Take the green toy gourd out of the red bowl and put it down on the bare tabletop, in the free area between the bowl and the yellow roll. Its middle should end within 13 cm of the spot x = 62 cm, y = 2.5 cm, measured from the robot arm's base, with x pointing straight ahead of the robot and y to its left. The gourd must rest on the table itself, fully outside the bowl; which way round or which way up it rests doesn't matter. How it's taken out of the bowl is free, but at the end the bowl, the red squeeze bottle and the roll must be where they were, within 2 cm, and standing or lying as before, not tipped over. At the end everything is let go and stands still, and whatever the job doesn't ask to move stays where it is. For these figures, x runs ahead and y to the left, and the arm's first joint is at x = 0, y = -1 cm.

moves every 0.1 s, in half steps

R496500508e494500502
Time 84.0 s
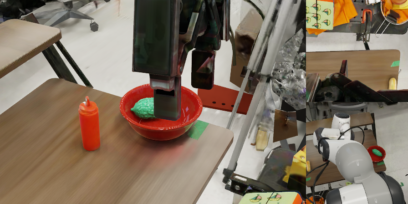C534 R507564340501597474458477412088e606454307

R488502533504494502500e480496507
R477506569507488505500e456494516
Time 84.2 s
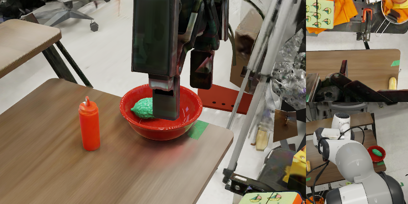C534 R506564341500597475459477412088e605454307

R465512618512478508500e428492529
R458520662515470508500e399492545
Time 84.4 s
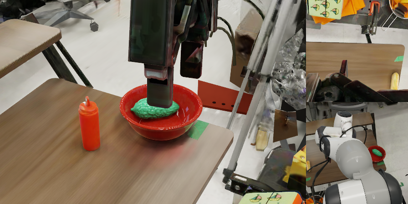C534 R504565348498598478464479409088e602454308

R456530698518464506500e378496565
R458544722519458505500e363504585
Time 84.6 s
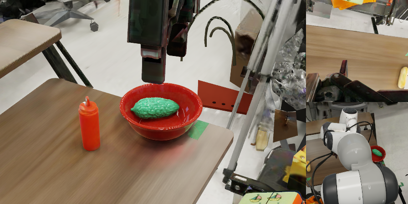C534 R503566358497598481470481406088e597453310

R465556740520454502500e360514604
R476566746518452500500e366526620
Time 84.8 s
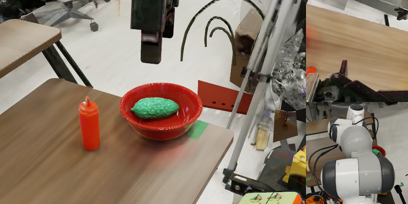C534 R500570379496599488483488402088e587454318

R490574745519452497500e378538628
R504578736517452496500e394548630
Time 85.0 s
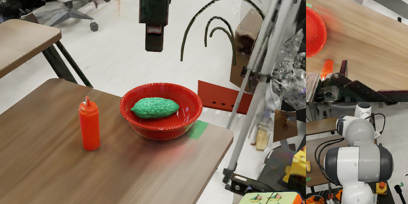C534 R501575397497600493495493400088e579456326

R516578716515454496500e416552624
R519570685512460495500e436552613
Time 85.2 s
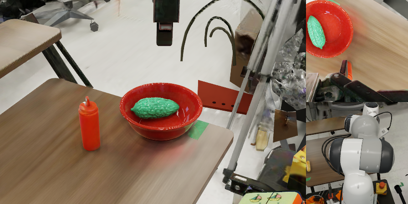C534 R503580409499600496503496400088e574458332

R516558648509466498500e455548592
R508538603506476498500e470536567
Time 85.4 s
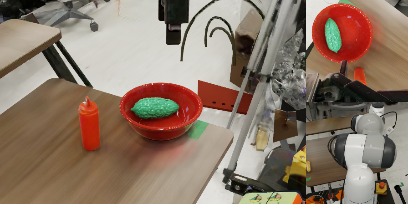C534 R506586423500600498512498401088e570462341

R497520559504484499500e484522540
R490504532503490500500
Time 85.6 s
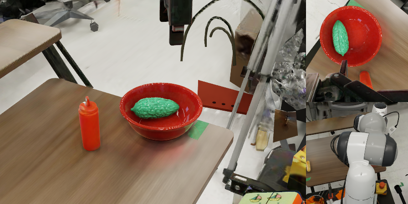C534 R507588426500600499515499401088e569464343

R490496516503492500500
R492492512502494499500
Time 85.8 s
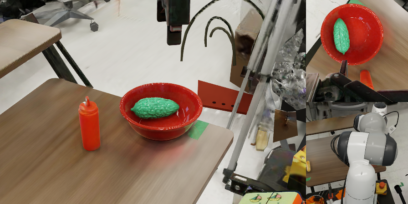C534 R505588427500600499516499401088e568464344

R497494513
R499496511
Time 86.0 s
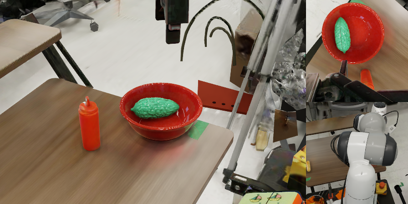C534 R505588427500600500517500401088e568464344

R501498510
R502500506
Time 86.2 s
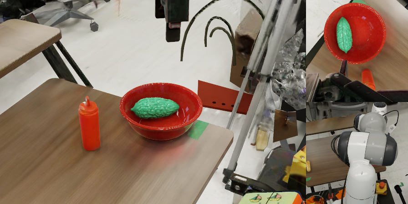C534 R505587428500600500518500402088e568464344

hold
hold
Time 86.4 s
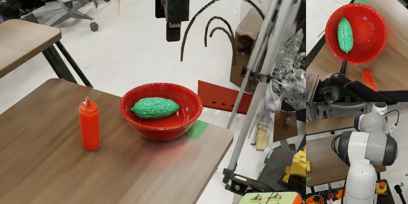C534 R505587429500600500518500402088e568464345

R502500496
R500498497
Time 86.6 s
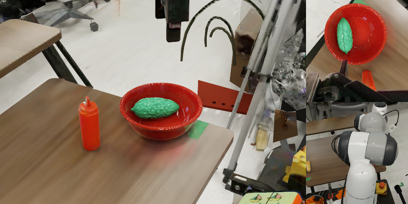C534 R505588429500600500518500402088e568465345

R500498497
hold
